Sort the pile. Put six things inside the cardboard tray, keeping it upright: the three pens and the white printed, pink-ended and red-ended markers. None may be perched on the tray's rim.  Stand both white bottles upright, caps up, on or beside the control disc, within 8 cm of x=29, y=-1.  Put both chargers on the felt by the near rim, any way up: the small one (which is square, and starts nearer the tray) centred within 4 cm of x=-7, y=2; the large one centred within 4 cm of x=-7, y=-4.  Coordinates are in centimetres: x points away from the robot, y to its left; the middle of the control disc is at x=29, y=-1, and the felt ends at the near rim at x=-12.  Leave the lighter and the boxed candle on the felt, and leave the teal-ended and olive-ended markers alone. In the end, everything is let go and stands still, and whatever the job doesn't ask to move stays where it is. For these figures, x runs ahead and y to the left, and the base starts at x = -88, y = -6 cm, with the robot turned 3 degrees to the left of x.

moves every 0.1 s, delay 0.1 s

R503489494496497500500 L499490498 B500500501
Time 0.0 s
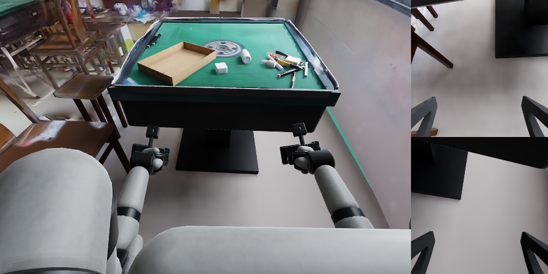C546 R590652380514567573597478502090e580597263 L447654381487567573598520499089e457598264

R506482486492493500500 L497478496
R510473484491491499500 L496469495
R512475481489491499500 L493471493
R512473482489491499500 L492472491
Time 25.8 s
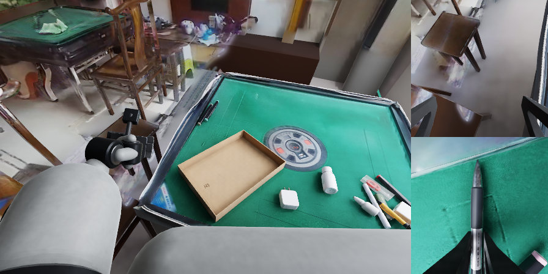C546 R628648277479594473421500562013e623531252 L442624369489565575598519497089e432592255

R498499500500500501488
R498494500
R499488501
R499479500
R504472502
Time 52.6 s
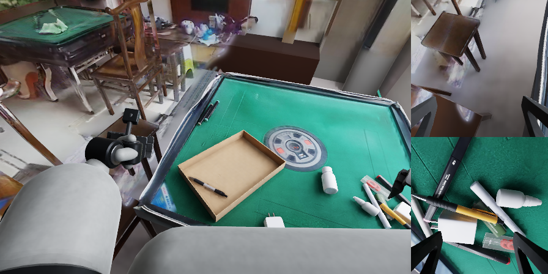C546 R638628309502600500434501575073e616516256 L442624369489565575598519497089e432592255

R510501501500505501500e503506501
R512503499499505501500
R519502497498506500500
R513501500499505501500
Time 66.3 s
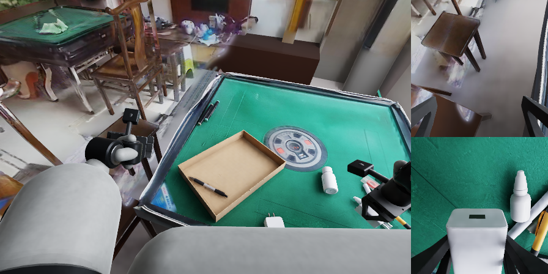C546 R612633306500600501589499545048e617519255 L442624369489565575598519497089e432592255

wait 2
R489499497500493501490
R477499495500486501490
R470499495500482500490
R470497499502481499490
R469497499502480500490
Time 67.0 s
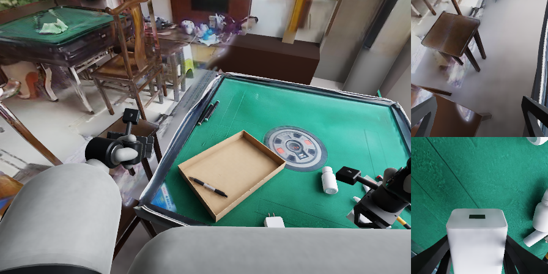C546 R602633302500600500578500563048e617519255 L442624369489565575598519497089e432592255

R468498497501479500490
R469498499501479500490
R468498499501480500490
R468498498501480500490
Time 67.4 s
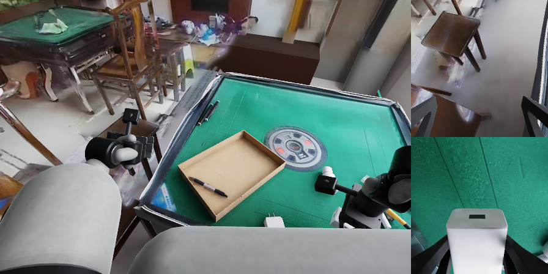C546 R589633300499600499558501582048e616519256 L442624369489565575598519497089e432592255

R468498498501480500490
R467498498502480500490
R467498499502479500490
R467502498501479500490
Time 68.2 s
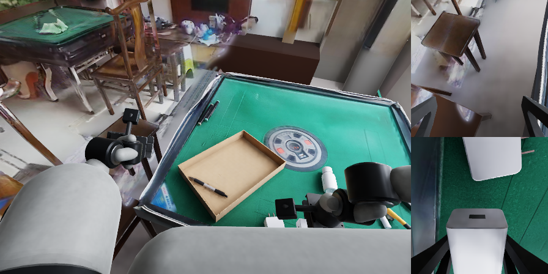C546 R568635296499600499517501599048e613524266 L442624369489565575598519497089e432592255

R495517503501496500490
R495514503501496500490
R497511505502497500490
R498509506
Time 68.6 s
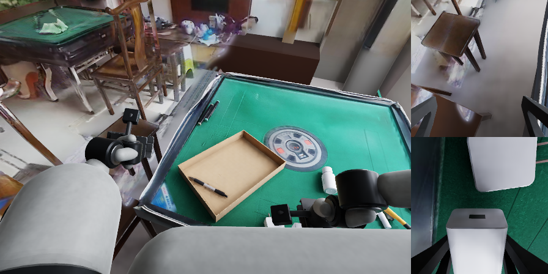C546 R566640296499600497513503599048e613528268 L442624369489565575598519497089e432592255

R500509506
R499508505
R499507506
R499506507
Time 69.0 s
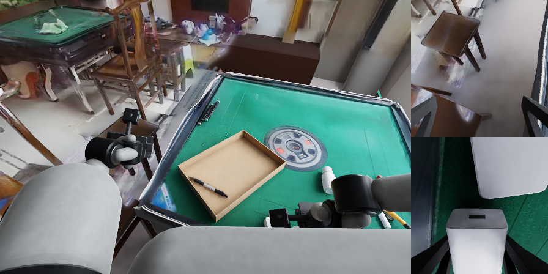C546 R566644295499600497513503599048e612531270 L442624369489565575598519497089e432592255

R500505507
R499503508503499500515
R499501508503499500515
R499500508503500500514
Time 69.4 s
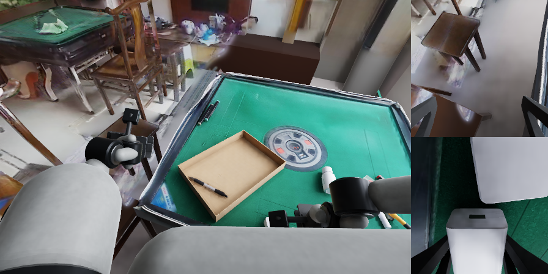C546 R566645295499600497513503599058e612532270 L442624369489565575598519497089e432592255

R500500507
R500500506
R500500505
R501499505
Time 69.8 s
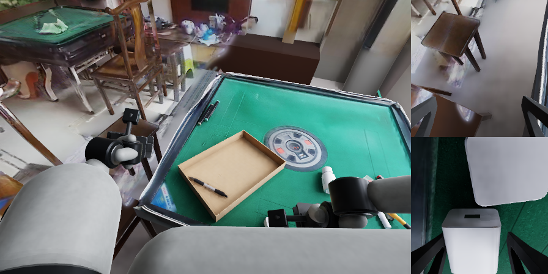C546 R566645296499600499513501599061e612532270 L442624369489565575598519497089e432592255

R501499503
R500499502
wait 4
R500488501
R500476501
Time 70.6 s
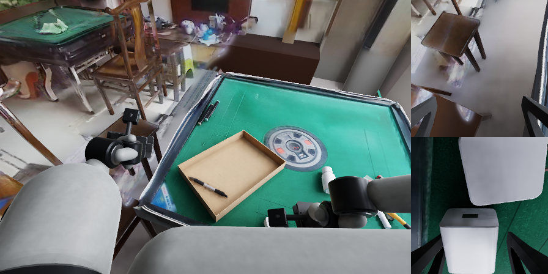C546 R566645297499600500513500599061e612530269 L442624369489565575598519497089e432592255

R505467500500502501500
R512466499499504501500
R525477498499510503500
R530487501499514505500
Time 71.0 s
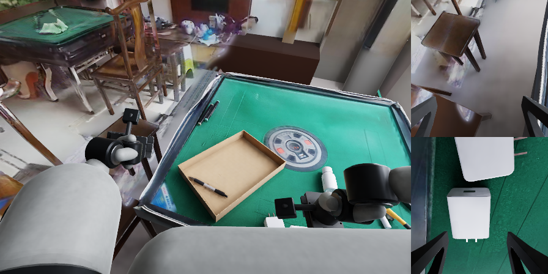C546 R570633299497600503517498598061e614522263 L442624369489565575598519497089e432592255

R538495500499516505493
R539497501500516505493
R538497500500516505493
R537498498499516505500
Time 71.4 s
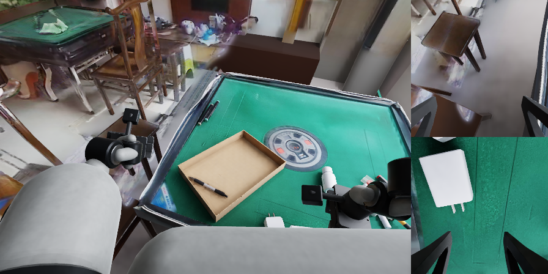C546 R585631300491599506537498593053e616516253 L442624369489565575598519497089e432592255

R537498500500516505495
R536499500500516505500
R536499499500516505495
R535498500501516505500
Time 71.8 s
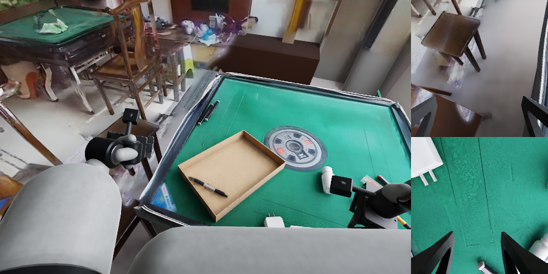C546 R599631302487599511556498583047e616513247 L442624369489565575598519497089e432592255

R535498500501516505495
R535498500502516505500
R535499501502516505494
R535499500502516504500
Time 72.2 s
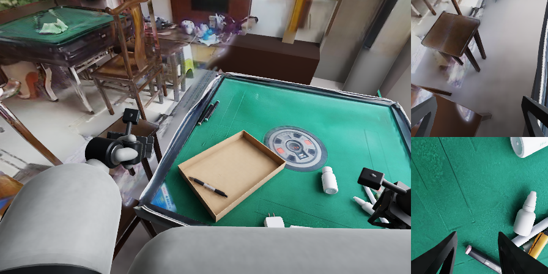C546 R614630303485597518572498569041e616512244 L442624369489565575598519497089e432592255

R534498501502515504495
R533498502503515505500
R533498502503515504495
R528499500502513504500
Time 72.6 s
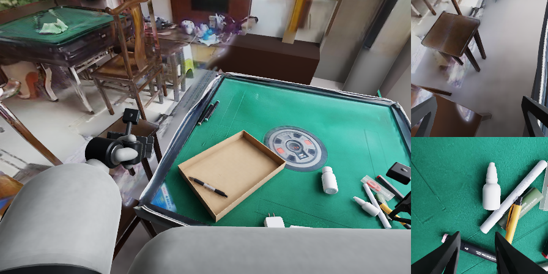C546 R629629305486595526585498552034e617512244 L442624369489565575598519497089e432592255

R519500499502510504500
R515503500502507503500
R512506500501506502500
R510506500500506502500
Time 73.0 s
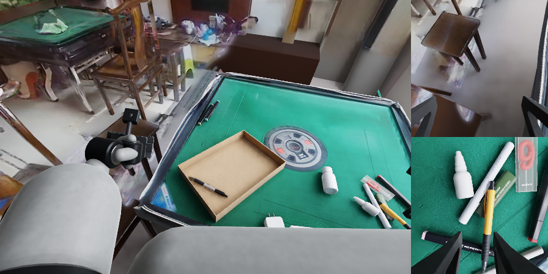C546 R637630305487594530590498543032e617513245 L442624369489565575598519497089e432592255

R504505501501504502500
R504504502501503502500
R504504500501503502500
R501505501501502502500
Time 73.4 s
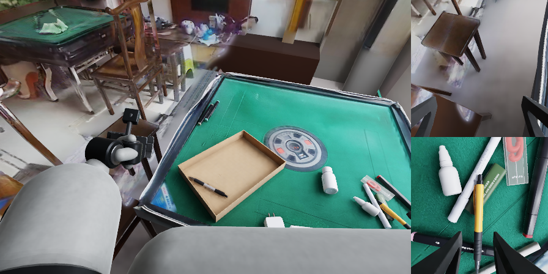C546 R640632305488594532592499539032e618515246 L442624369489565575598519497089e432592255

R498507500
R497507500
R497504500
hold
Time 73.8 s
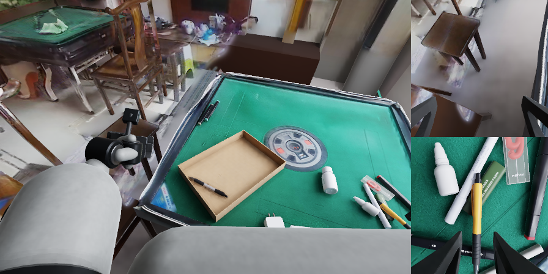C546 R640635305487594532592500539032e618516248 L442624369489565575598519497089e432592255

hold
hold
hold
hold
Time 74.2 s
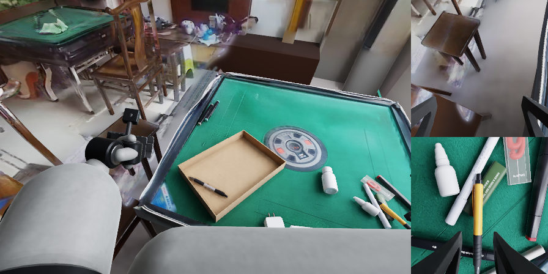C546 R639635305486594532592500538032e618517248 L442624369489565575598519497089e432592255

hold
R500511500499501500500
R500523500
R498524498
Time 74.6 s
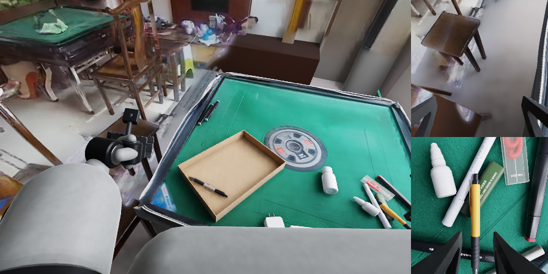C546 R640638306487594532593500537032e618519249 L442624369489565575598519497089e432592255

R496519497
R499510500
R501505501
R499502501500501500468
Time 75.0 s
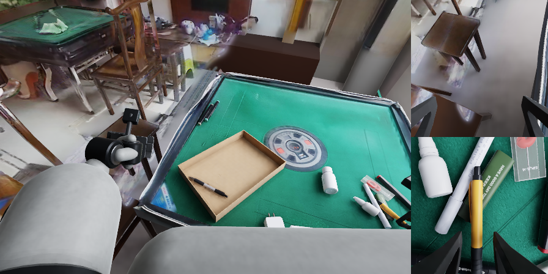C546 R640644305487594532593501537032e619523252 L442624369489565575598519497089e432592255

R500500500500501500468
R500499500500500500482
R500499500500500500489
R500499499500500500489
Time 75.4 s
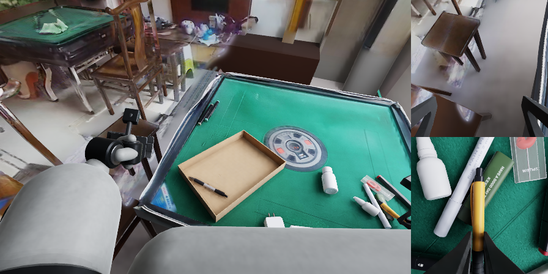C546 R639644305487594532593500537012e619523252 L442624369489565575598519497089e432592255

R500499499500500500489
R500494499
R499488500
R499479499
R500471501
R500473499
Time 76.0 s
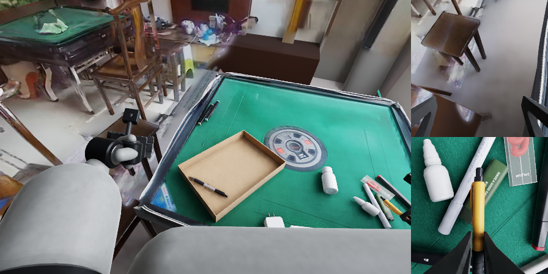C546 R639638306487594533593500536012e618519250 L442624369489565575598519497089e432592255

R501478498
R499488497
R498496497
R498500497
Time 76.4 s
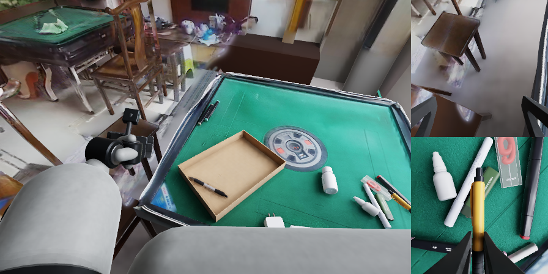C546 R640632306488593534594499535012e618515247 L442624369489565575598519497089e432592255

R497500497
R497500497
R497500497
R499499499
R500499499
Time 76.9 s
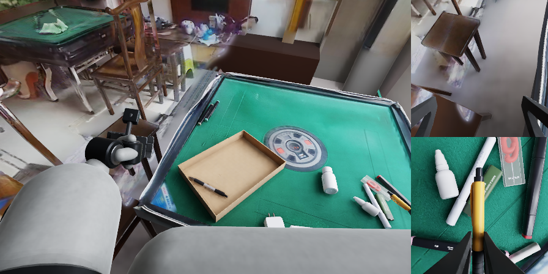C546 R640632306487594533593500536012e618515246 L442624369489565575598519497089e432592255

hold
R485499503500498501490
R471499508500495501490
R467499511501495500490
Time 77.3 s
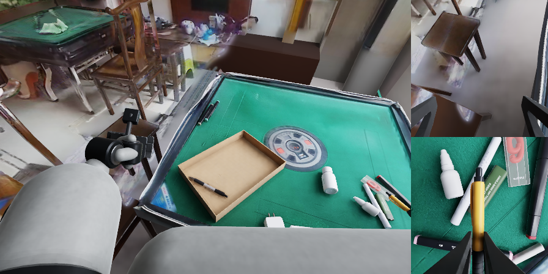C546 R634632306485594531592502539012e617515246 L442624369489565575598519497089e432592255

R468499512502495499490
R467500511501495500490
R465500511501494500490
R465499513501494500490
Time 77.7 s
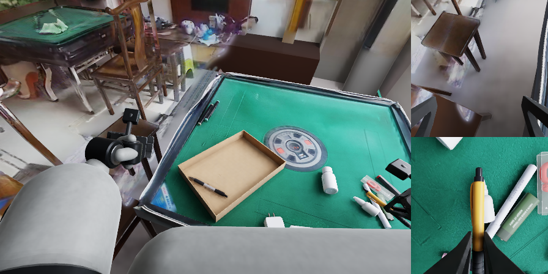C546 R621632310483593531589501546012e617515247 L442624369489565575598519497089e432592255

R464499511501494500490
R465499511501495500490
R464499511501495500490
R464500512501494500490
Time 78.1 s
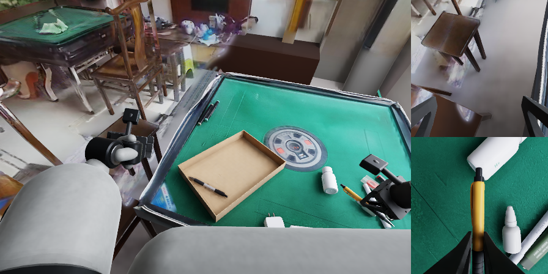C546 R607632314480593530585501552012e617516250 L442624369489565575598519497089e432592255

R464500512501494500490
R464500511501495500490
R463499511501495500490
R463499511501495500490
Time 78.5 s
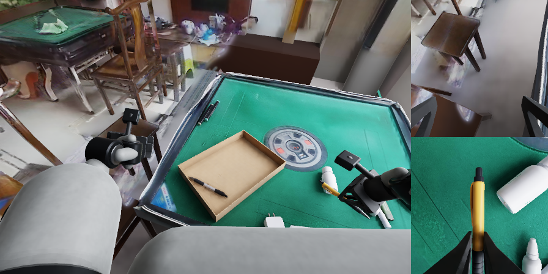C546 R594632319478593529581501559012e617518254 L442624369489565575598519497089e432592255

R463499512501495500490
R462499512501496501490
R462499511501496501490e500515514
R462498513501497501490e499516515
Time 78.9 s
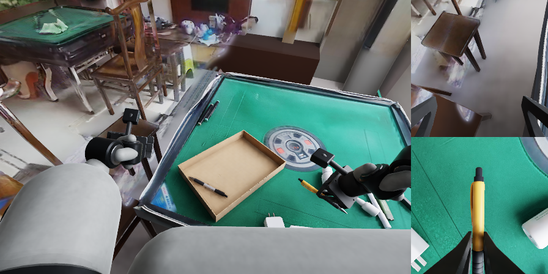C546 R580631323476593528577500564012e616522260 L442624369489565575598519497089e432592255

R462501510500497501490
R463504504499497501490
R461501508500497501490
R461499511500497501490
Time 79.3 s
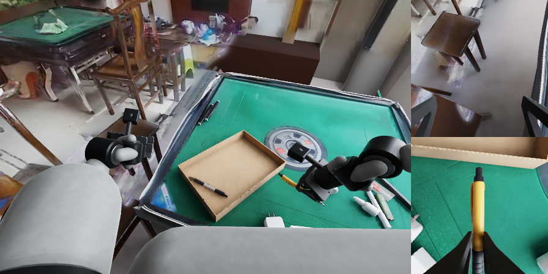C546 R567632327475593527573500568012e615528266 L442624369489565575598519497089e432592255

R461499511500497501490
R462500510500498501490
R463501510500498501490
R464501511
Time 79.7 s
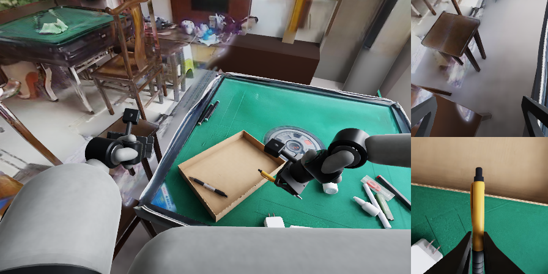C546 R552631331472592526570501571012e611534275 L442624369489565575598519497089e432592255

R464501511500498500490
R463501510
R463501510500498501490e484523518
R462500510e483524517
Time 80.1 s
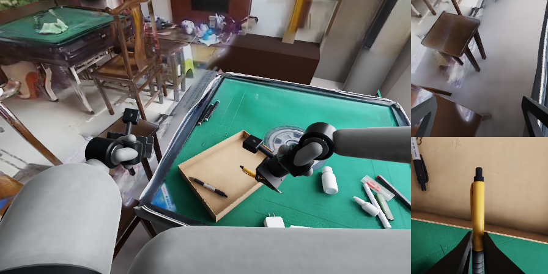C546 R538631336471592526568501574012e605541283 L442624369489565575598519497089e432592255

R463502509500499501490
R464502508500498500490
R462501509
R462500511500499501490
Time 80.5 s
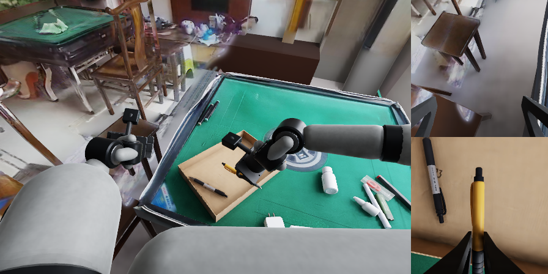C546 R525631340471592526565499576012e598548290 L442624369489565575598519497089e432592255

R462500509499498501490
R469510507
R476516506
R486517503500500501490
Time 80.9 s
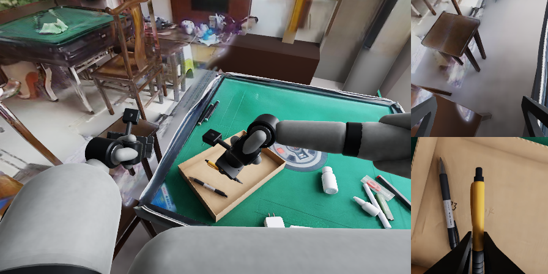C546 R513634343470592524564501577012e589553295 L442624369489565575598519497089e432592255

R493515501
R497514501
R499515499
R498513498
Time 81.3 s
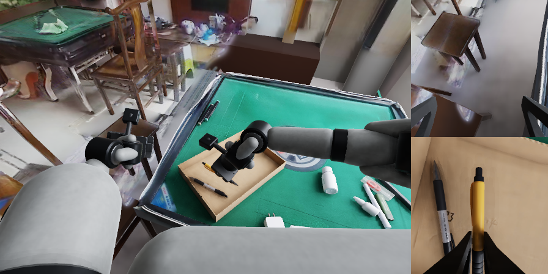C546 R512640344470592525563500577012e587557295 L442624369489565575598519497089e432592255

R498511499
R498508500
R498508499
R498508499
